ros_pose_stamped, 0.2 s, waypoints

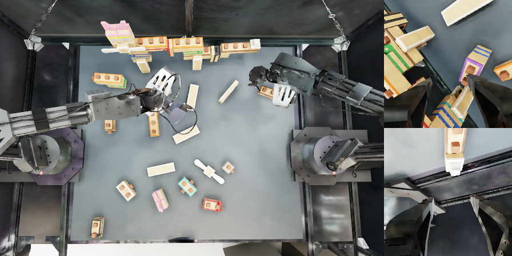R 199 -351 111, -12 -51 -85, 95 -32 6, 48. L 232 67 126, 49 -33 -80, -62 52 -59, 48. Camera 0 0 850, 11 -2 -99, 0 -100 2
right_pose: {position: {x: 0.1986, y: -0.3506, z: 0.1105}, orientation: {x: 0.785, y: 0.556, z: -0.205, w: 0.183}}
right_gripper: {position: 0.0484}
left_pose: {position: {x: 0.2320, y: 0.0671, z: 0.1261}, orientation: {x: -0.409, y: 0.857, z: -0.269, w: 0.159}}
left_gripper: {position: 0.0479}

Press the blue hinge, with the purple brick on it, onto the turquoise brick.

right_pose: {position: {x: 0.1986, y: -0.3507, z: 0.1105}, orientation: {x: 0.785, y: 0.555, z: -0.205, w: 0.183}}
right_gripper: {position: 0.0489}
left_pose: {position: {x: 0.2445, y: 0.0797, z: 0.1260}, orientation: {x: -0.408, y: 0.876, z: -0.186, w: 0.176}}
left_gripper: {position: 0.0489}
